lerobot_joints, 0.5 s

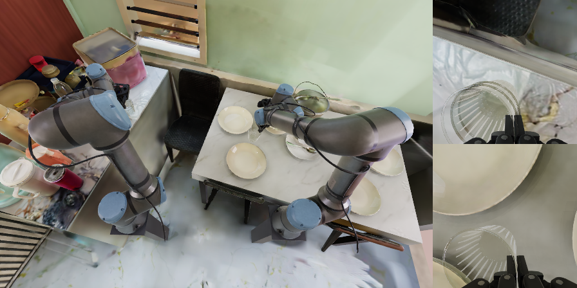R joints -71 -107 -112 -54 103 -6, 517 -290 76, -8 19 -98, 40 -89 -21, 5. L joints -61 -105 -106 -48 86 114, 596 539 154, 20 1 -98, -98 -7 -20, 4. Camera -174 -13 1019, 52 -1 -85, 3 -100 3
{"right_j1.pos": -71.3, "right_j2.pos": -107.4, "right_j3.pos": -111.7, "right_j4.pos": -53.6, "right_j5.pos": 102.9, "right_j6.pos": -6.3, "right_grip.pos": 6, "left_j1.pos": -61.4, "left_j2.pos": -104.7, "left_j3.pos": -105.6, "left_j4.pos": -47.6, "left_j5.pos": 86.1, "left_j6.pos": 114.2, "left_grip.pos": 5}

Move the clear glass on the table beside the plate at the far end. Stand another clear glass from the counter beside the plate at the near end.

{"right_j1.pos": -71.3, "right_j2.pos": -105.4, "right_j3.pos": -110.2, "right_j4.pos": -57.2, "right_j5.pos": 102.9, "right_j6.pos": -6.3, "right_grip.pos": 0, "left_j1.pos": -61.4, "left_j2.pos": -103.1, "left_j3.pos": -103.8, "left_j4.pos": -51.0, "left_j5.pos": 86.1, "left_j6.pos": 114.2, "left_grip.pos": 0}
